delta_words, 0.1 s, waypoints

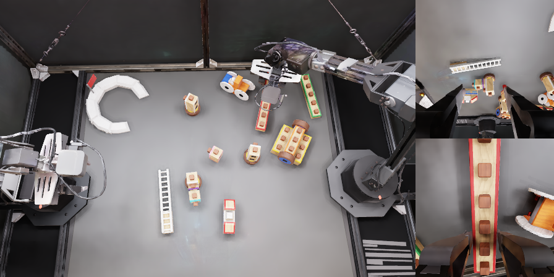R 198 878 475, -1 100 0, -97 -1 24, 31. L -295 690 136, 42 91 1, 0 -1 100, 51. Camera 925, -1 95 31, 100 1 0

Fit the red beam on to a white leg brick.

R left 29 up 65 near 21 tipaway 0 close 31 L right 3 down 3 away 2 ccw 1 tipleft 1 open 1
